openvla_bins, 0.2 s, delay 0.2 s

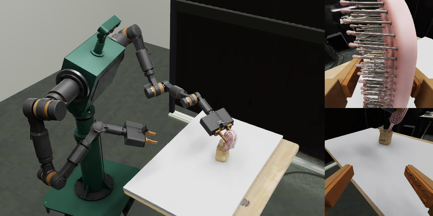R -42 148 1855, 93 21 31, 14 56 -81, 57. L 320 143 1800, 50 72 -49, -87 38 -33, 36. Base. Camera 1306, 0 -83 -56

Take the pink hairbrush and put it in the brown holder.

128 128 128 128 128 128 204 128 128 128 128 128 128 255 128 128 128
